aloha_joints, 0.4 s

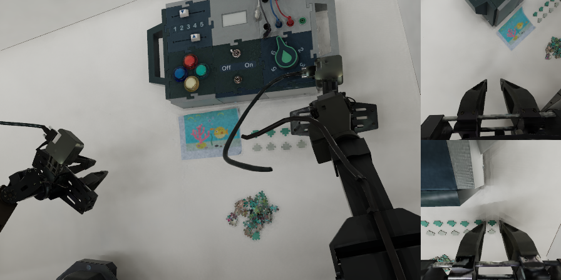R joints 14 31 20 -4 39 14, 378 -201 15, 0 -2 -100, 7 -100 2, 27. L joints 4 -11 51 -23 37 57, 282 265 137, 24 -22 -94, -61 -79 3, 30. Camera 292 -200 859, 7 29 -95, 2 -96 -29
[0.067, -0.191, 0.896, -0.404, 0.654, 1.002, 0.44, 0.238, 0.532, 0.354, -0.072, 0.686, 0.237, 0.40]

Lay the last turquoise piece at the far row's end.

[0.067, -0.191, 0.896, -0.404, 0.654, 1.002, 0.44, 0.238, 0.513, 0.355, -0.069, 0.691, 0.233, 0.38]
